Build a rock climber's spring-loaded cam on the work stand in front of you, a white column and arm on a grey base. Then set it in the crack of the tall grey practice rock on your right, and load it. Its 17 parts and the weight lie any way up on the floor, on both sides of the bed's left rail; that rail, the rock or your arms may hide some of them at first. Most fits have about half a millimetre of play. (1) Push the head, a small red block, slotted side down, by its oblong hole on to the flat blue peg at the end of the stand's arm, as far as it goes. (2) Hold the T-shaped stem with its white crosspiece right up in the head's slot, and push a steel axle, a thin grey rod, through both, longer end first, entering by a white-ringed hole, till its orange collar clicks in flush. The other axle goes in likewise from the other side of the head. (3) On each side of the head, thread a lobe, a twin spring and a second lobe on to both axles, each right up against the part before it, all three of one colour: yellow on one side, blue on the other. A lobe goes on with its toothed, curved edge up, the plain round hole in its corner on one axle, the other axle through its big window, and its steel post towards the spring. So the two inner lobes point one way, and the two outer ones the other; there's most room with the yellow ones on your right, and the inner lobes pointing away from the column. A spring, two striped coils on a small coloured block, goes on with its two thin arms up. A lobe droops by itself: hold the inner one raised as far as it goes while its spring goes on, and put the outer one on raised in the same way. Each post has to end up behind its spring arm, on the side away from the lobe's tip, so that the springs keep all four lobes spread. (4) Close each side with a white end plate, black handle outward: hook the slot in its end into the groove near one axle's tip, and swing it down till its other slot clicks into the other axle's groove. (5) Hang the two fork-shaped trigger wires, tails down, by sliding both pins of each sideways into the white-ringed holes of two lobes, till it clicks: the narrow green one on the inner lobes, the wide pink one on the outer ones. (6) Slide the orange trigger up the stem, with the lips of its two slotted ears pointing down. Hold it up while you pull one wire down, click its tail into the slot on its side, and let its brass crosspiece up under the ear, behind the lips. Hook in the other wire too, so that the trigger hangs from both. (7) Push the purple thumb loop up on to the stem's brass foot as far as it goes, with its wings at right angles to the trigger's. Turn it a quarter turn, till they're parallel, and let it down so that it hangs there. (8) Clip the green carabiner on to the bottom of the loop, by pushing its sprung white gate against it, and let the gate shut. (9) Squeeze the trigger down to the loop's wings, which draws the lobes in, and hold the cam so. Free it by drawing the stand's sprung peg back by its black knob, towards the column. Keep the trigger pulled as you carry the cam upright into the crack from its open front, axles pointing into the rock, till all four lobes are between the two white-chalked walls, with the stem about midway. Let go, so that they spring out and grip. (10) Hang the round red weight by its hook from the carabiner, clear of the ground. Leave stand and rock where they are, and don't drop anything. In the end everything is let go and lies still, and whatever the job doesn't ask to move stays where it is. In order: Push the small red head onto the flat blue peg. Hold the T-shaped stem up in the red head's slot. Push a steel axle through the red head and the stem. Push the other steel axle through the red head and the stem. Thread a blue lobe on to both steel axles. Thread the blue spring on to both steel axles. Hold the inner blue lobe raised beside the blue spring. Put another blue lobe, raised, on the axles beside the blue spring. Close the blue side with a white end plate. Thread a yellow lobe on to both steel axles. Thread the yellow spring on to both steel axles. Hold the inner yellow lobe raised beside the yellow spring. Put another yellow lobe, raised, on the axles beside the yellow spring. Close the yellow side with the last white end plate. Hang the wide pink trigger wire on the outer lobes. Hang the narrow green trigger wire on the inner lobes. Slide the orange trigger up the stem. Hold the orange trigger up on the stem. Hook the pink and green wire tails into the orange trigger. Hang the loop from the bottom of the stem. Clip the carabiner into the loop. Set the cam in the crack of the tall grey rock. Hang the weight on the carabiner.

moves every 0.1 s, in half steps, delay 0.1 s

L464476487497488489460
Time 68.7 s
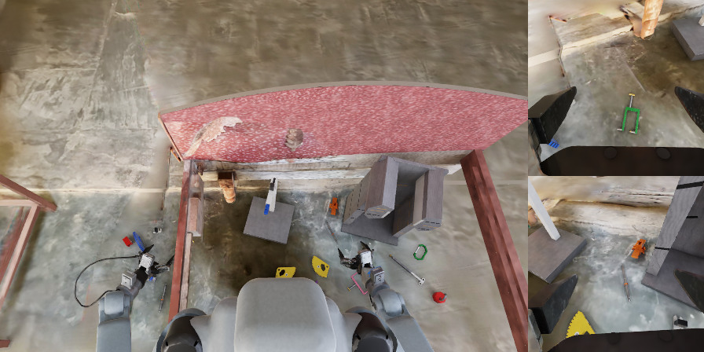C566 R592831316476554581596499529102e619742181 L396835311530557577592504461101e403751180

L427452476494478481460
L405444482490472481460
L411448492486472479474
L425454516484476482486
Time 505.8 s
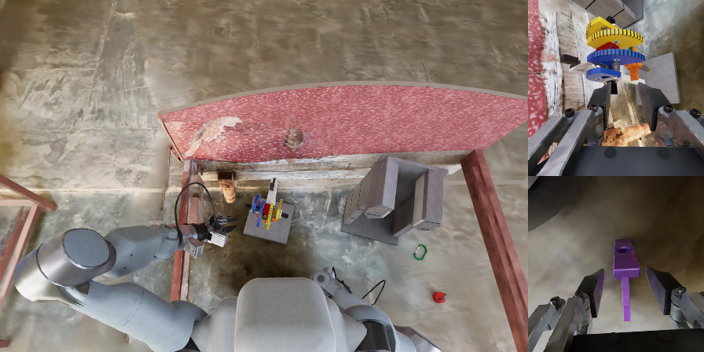C566 R549875269495600494427501568046e618772217 L476774324567563539478567429030e410640267

R502526501
R499524502e499504511
R500524500e500504512
R501520498
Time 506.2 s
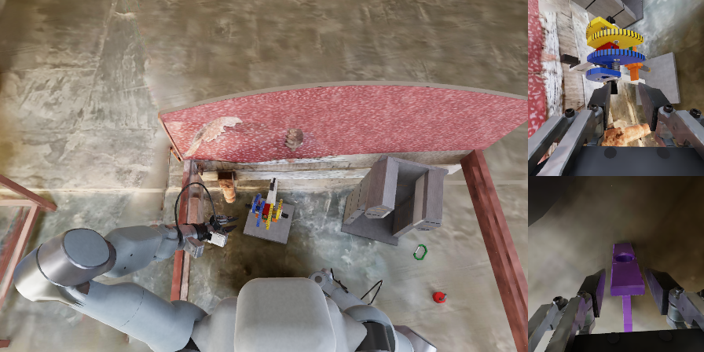C566 R549880269495600493427501568045e616773218 L476774324567563539478567429030e410640267

R503516499
R500514500
R502514501
R502516501
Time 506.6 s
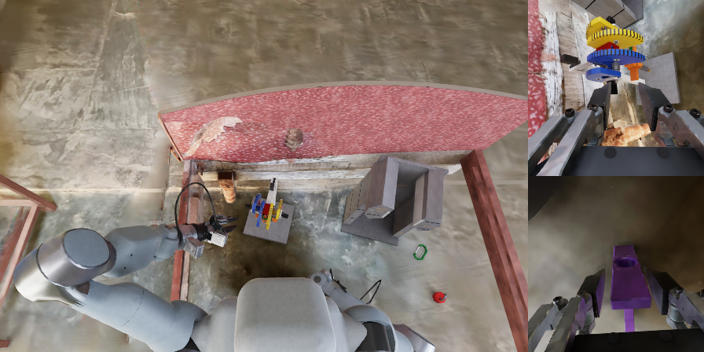C566 R549882268495600493427501569045e616774219 L476774324567563539478567429030e410640267

R500514500
R500508500
hold
hold
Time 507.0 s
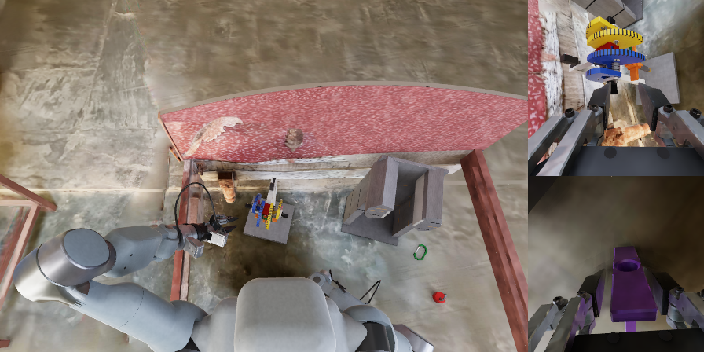C566 R549885268495600493427501569045e615775219 L476774324567563539478567430030e410640267

hold
R500500500501500498460
R500500500501500498460
R498500499500500500467
R500500500500500500479
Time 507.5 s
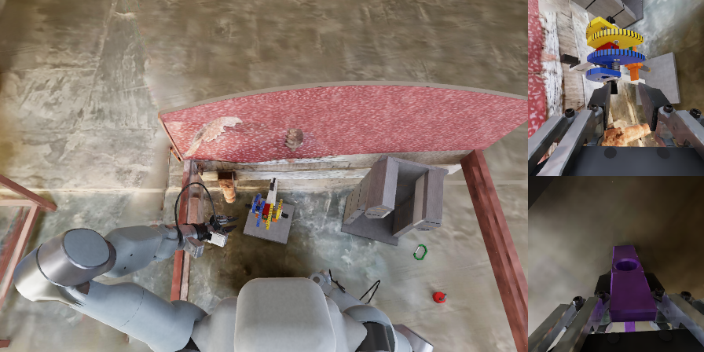C566 R549885268496600494427501568022e615775219 L476774324567563539478567430030e410640267

R500498500500500500479
R500498500500500500479
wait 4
R501486498
R501472498
R496468503
R496470507
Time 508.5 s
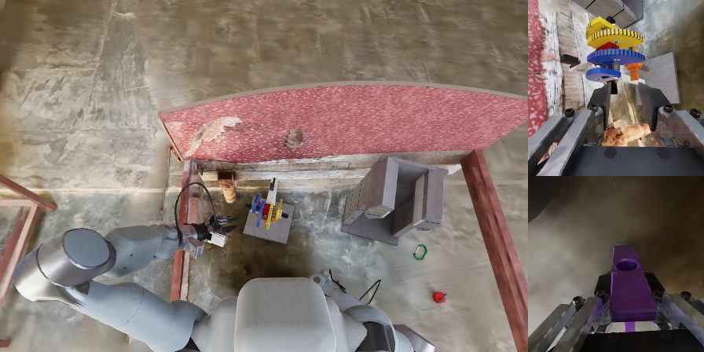C566 R549881268496600493427502568022e616774219 L476774324567563539478567430030e410640267

R493484512
R492496514
R490504515
R491506513e498506520
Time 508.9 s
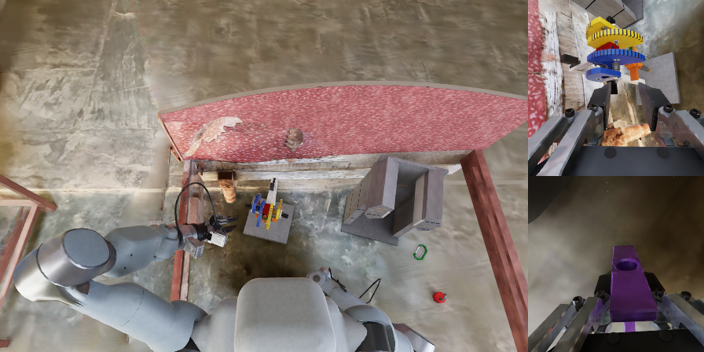C566 R548879270496600494427501568022e616774220 L476774324567563539478567430030e410640267

R492506511e499506522
R493506512
R497504505
hold
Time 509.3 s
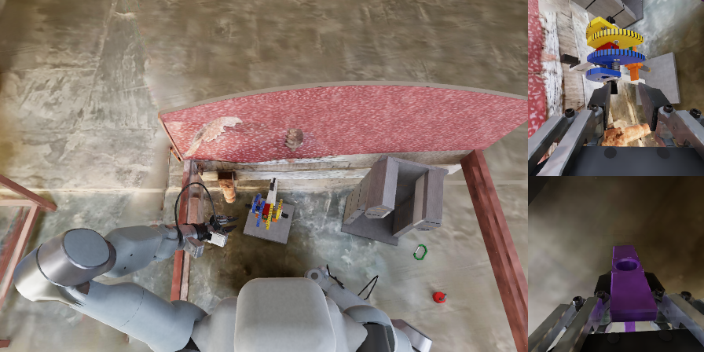C566 R546879272496600494427501568022e615775223 L476774324567563539478567430030e410640267

hold
hold
R498506499
R498512499
R499512502
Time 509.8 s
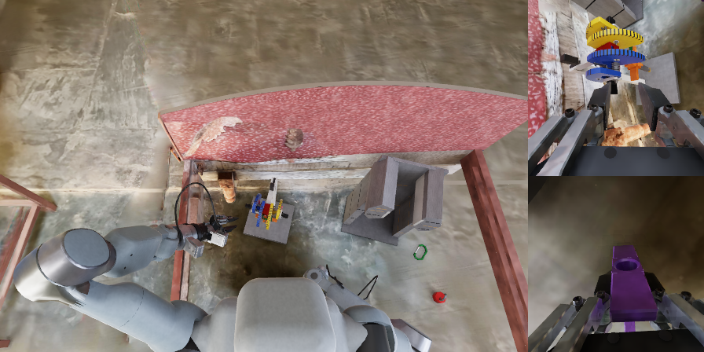C566 R546880272496600494427501568022e615776223 L476774324567563539478567430030e410640267

R499514502
R499514502
R499512502
R501512503e503500511
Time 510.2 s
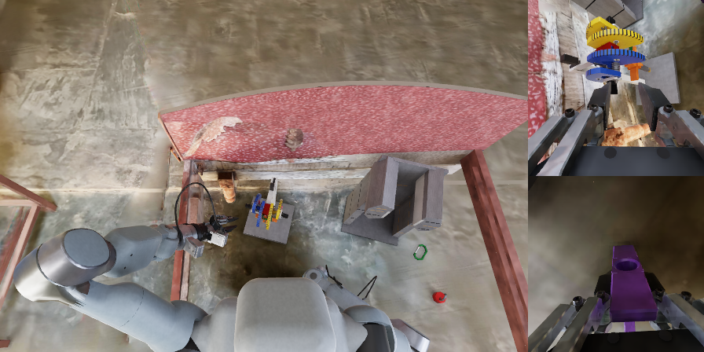C566 R546883272496600493427502568022e614776223 L476774324567563539478567430030e410640267

R498514504e502500513
R502512501
R502508501
hold
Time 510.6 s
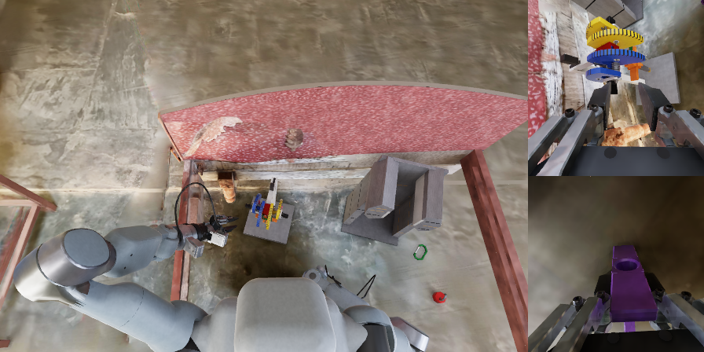C566 R546885272496600494427501568022e614777225 L476774324567563539478567430030e410640267

R500500500
hold
R500498500
hold
R500498500500500500525
R502500501500500500525
R502500501500500500522
R502500501500500500507
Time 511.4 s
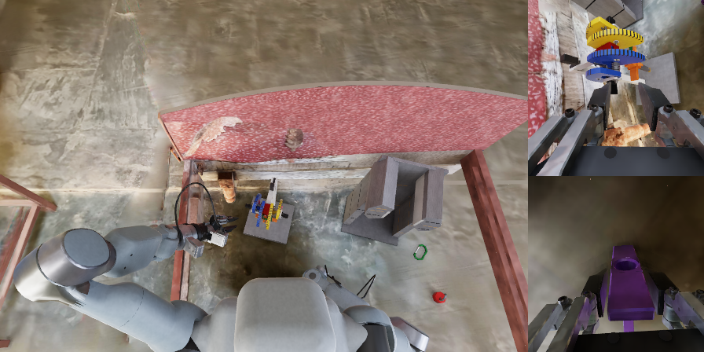C566 R545885272496600494427501568042e614777225 L476774324567563539478567430030e410640267

hold
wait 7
R500486500
R500474500
R499466502
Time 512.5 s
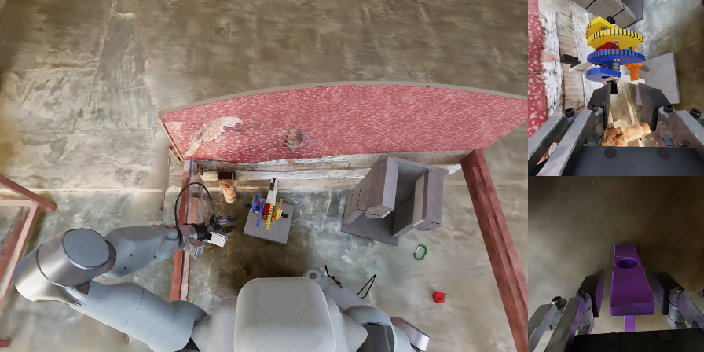C566 R546883272496600493427502568046e615776225 L476774324567563539478567430030e410640267

R499466502
R499464502
R499464502
R497460501498500504500e523484517
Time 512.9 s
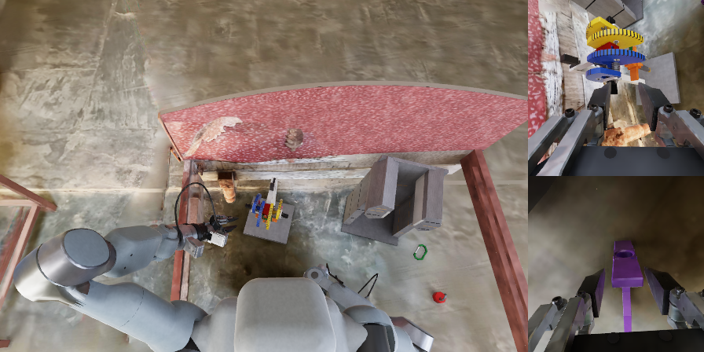C566 R546876273496600493427502568046e617774225 L476774324567563539478567430030e410640267

R498454499495498504500e527480522
R502470505
R496488503
hold
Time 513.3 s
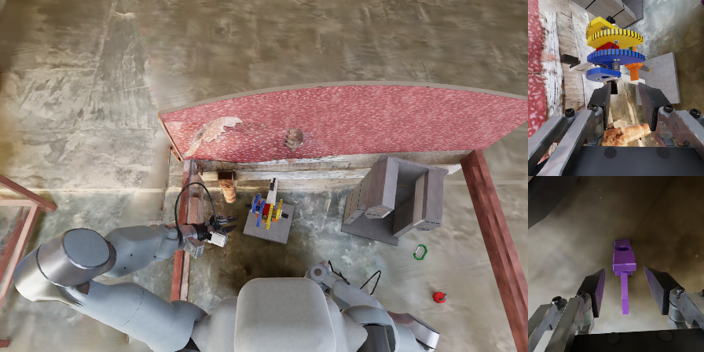C566 R546870273494599492426501568046e620772227 L476774324567563539478567430030e410640267

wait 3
R497524496
R497542494502502501500
R499546493
R500530491
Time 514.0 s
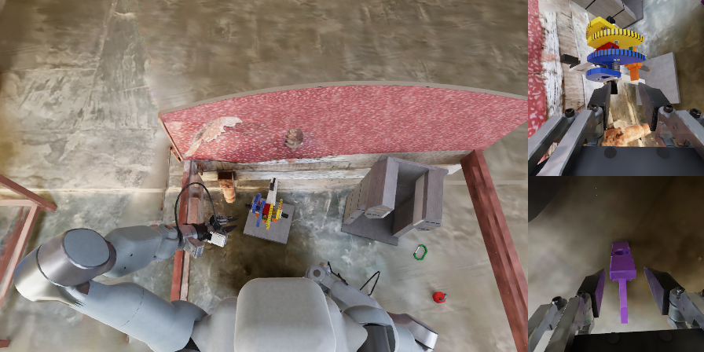C566 R545874273493600492427500568046e619773227 L476774324567563539478567430030e410640267

R500524496
R496524498e498502508
R499524497e500502509
R500518500
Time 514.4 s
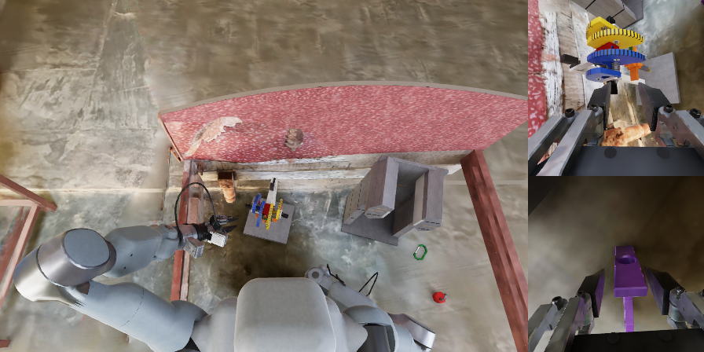C566 R545879271494599492427501568046e618774227 L476774324567563539478567430030e410640267

R500514500
R497514501
R497514501
R497516501
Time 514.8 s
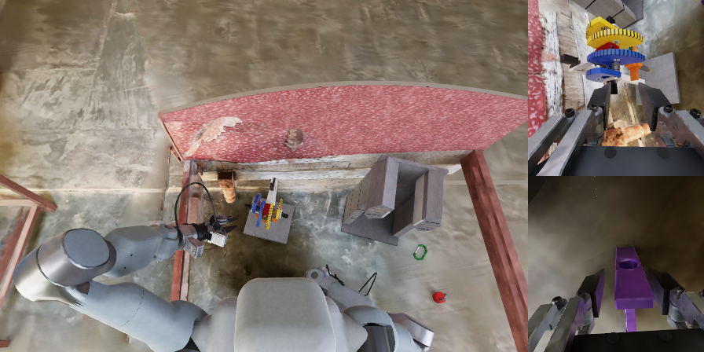C566 R545882271494599492427501568046e617774228 L476774324567563539478567430030e410640267

R497512501
R499506502
hold
hold
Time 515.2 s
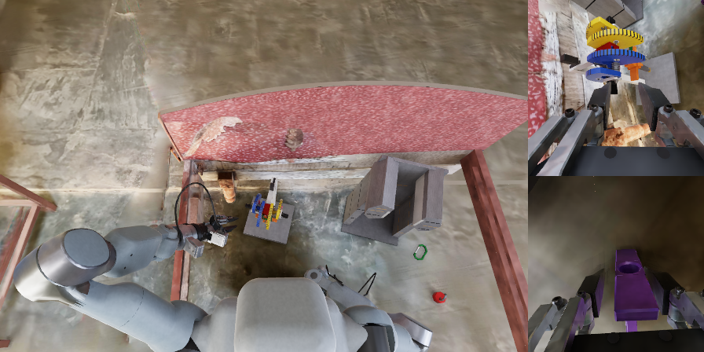C566 R545884271494599492427501568046e617775228 L476774324567563539478567430030e410640267

hold
R499500502502500501460
R500500500502500501460
R501500498500500500465
R501500498500500500479
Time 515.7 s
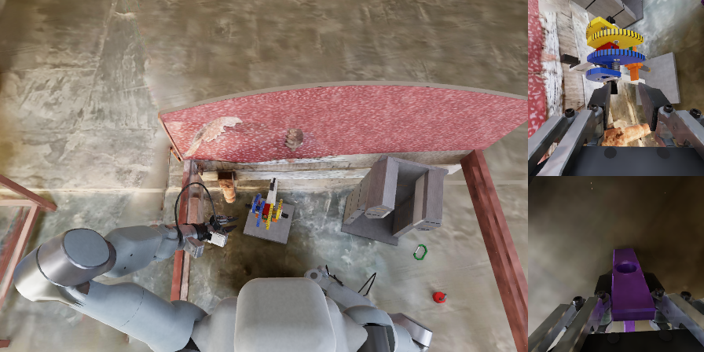C566 R545884272493600493427500568022e617775228 L476774324567563539478567430030e410640267

R501500498500500500479
R501500498500500500479
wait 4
R503486499
R502472501
R500468504
R497470505
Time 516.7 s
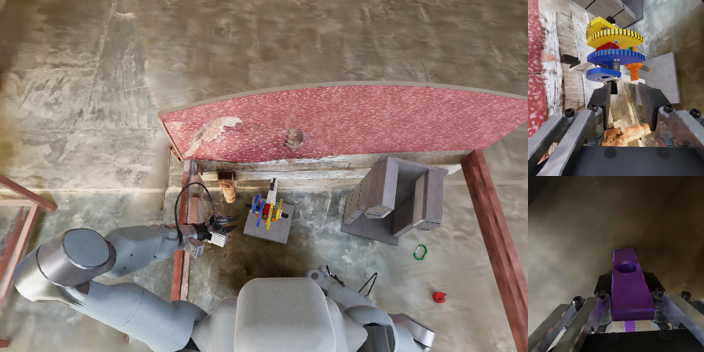C566 R545881271493600493427500568022e618774227 L476774324567563539478567430030e410640267

R498486504
R498500504
R501506503
R499502502
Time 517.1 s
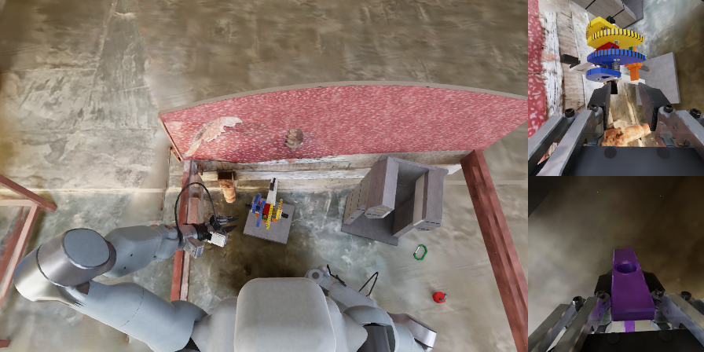C566 R545879271493600493427500568022e619773227 L476774324567563539478567430030e410640267

hold
R496500503
R496500503
R496500503
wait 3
R499504502
R499510502
